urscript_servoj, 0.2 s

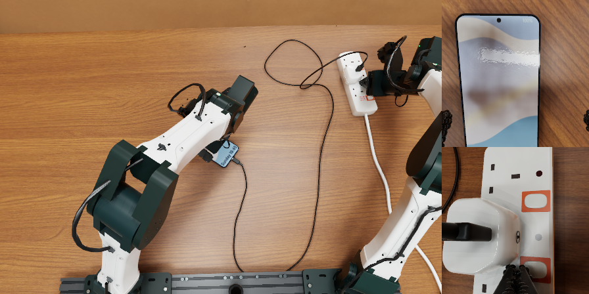R joints -22 135 102 -31 -28 -20, 531 -394 45, 53 26 -80, 13 -97 -23, 0. L joints -35 122 89 -52 -15 -87, 375 51 53, 24 16 -96, 79 -60 10, 98. Camera 66 33 789, 35 0 -94, -2 -100 0
servoj([-0.3918, 2.3600, 1.7852, -0.5409, -0.4809, -0.3453]) # right
rq_move(255) # right
servoj([-0.6022, 2.1239, 1.5600, -0.9009, -0.2652, -1.5156]) # left
rq_move(1) # left

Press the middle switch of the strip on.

servoj([-0.3918, 2.3718, 1.7942, -0.5295, -0.4779, -0.3384]) # right
servoj([-0.6128, 2.0476, 1.5537, -0.9158, -0.2107, -1.5077]) # left
rq_move(0) # left
